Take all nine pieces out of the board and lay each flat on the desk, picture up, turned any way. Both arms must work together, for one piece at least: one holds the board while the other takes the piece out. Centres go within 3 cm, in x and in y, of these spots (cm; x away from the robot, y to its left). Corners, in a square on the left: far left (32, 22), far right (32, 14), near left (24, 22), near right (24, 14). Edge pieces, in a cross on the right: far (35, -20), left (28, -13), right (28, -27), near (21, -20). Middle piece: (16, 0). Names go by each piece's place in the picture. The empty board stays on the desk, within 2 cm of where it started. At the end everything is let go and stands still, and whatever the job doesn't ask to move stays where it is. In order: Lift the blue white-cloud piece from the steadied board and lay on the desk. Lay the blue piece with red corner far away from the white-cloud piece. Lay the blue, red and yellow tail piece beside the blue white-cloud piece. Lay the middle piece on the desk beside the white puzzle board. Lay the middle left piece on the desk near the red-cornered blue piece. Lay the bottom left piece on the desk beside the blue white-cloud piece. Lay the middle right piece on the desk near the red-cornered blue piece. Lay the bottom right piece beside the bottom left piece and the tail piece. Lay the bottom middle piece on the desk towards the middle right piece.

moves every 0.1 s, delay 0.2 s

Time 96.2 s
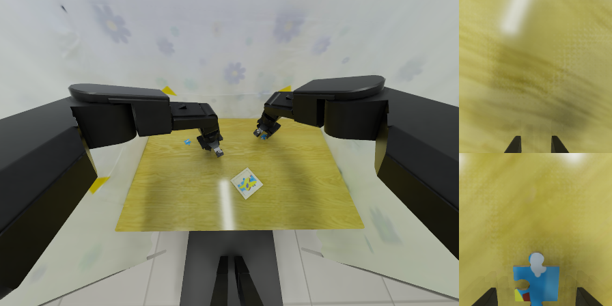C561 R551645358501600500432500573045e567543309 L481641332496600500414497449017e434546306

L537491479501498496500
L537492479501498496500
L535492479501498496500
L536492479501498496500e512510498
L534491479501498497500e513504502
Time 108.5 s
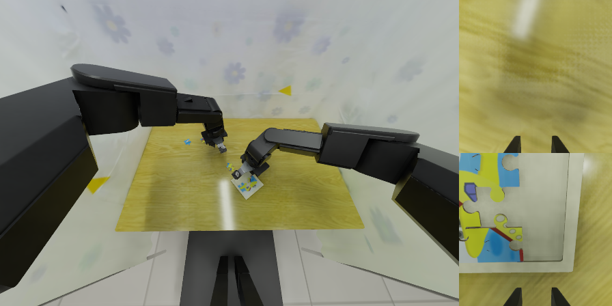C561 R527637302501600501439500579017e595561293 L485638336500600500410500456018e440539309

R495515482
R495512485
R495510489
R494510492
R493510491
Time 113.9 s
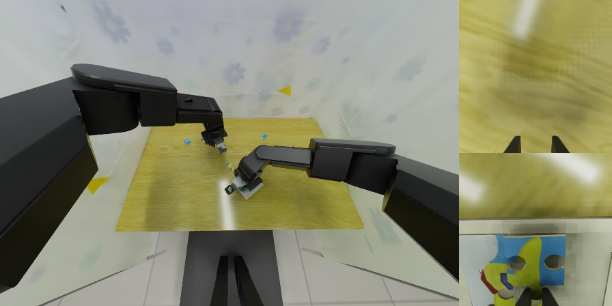C561 R521645290502600498440503580006e591569290 L485638336500600500410500456018e440539309

R502492505
R502492505
R501494504
R500497502
hold
hold
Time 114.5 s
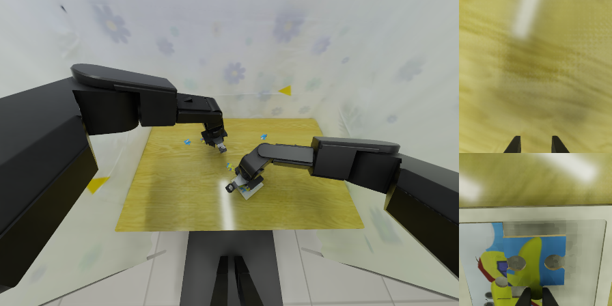C561 R521643292501600499440501580006e592568290 L485638336500600500410500456018e440539309

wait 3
R502499506
R504497511
R508496523501502499500
R511497531501504499500
R515501537501508498500
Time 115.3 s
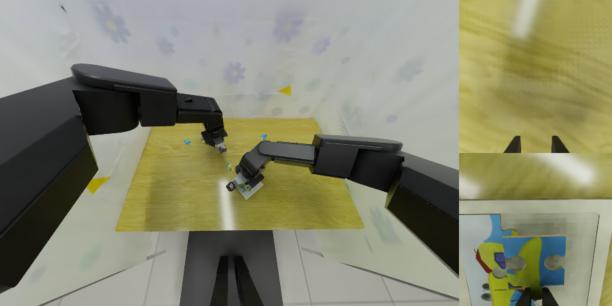C561 R521641293499600499439501579006e592567291 L485638336500600500410500456018e440539309

R517504537501511498500
R517506535500512498500
R517507535500512498500
R517507537500512498500
R517506537500512498500
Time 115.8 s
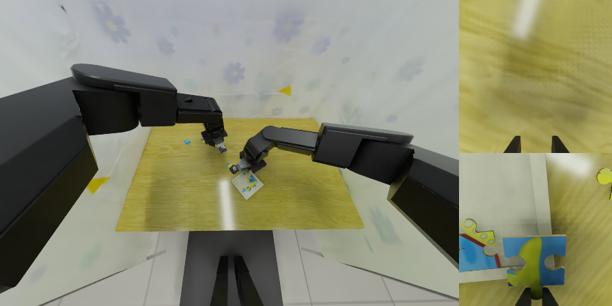C561 R526640308499600499449500586006e594562293 L485638336500600500410500456018e440539309

R515506536501512498500
R514506535501512498500
R513507534500511498500
R510506535500511499500
R508505536500511499500
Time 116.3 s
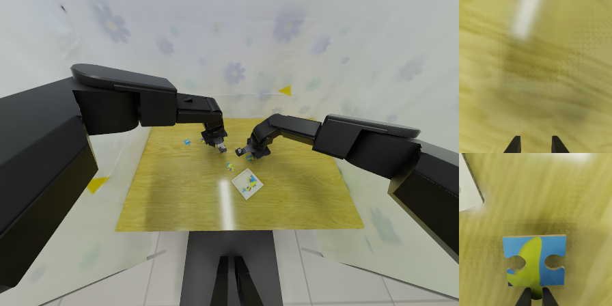C561 R535641326500600500467500594006e593558296 L485638336500600500410500456018e440539309

R510505535500511499500
R511510533501511498500e482503506 L503501494
R511515530501510498500e479505506 L507500489500499500500
R504522515499507499500 L516501477499498498500
R503525504499503497500 L524501469499498496500
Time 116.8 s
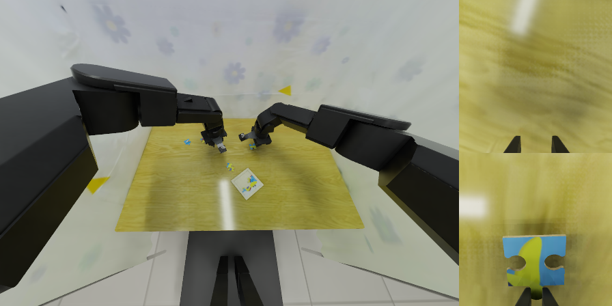C561 R539643342498600501484498599006e588556299 L484637336497600502411498455018e439540309

R501521498 L526504461497498496500
R501517497 L525503461497498496500
R501514496 L526500464498498496500
R500511495 L525500465499498497500
R499510494 L525500466499498497500
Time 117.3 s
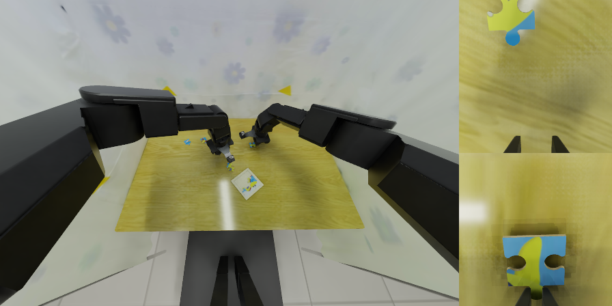C561 R540647345499600502486498599006e583557300 L492638324498600502414499450018e437547306

R499510494 L526500464498498496500
R499510494 L527499465499498496500e505515495
R499510494 L529499465499499496500e508513496
R499508495 L525500464499501498500
R500505498 L525502460497499497500
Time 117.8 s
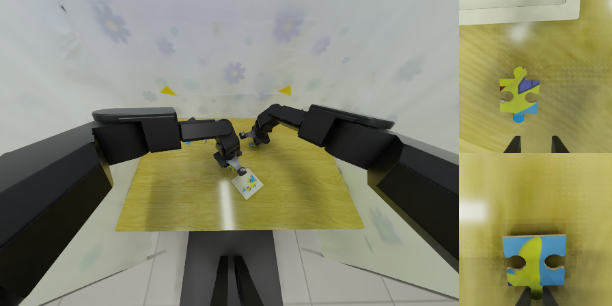C561 R540648345500600501486499599006e583558300 L501638310499600503418501443018e437557302

R500503499 L524503460498500498500
R500503499 L523502463498500498500
R500503499 L517501472498501498500
R500503499 L512506477498502498500
R500503499 L511510481
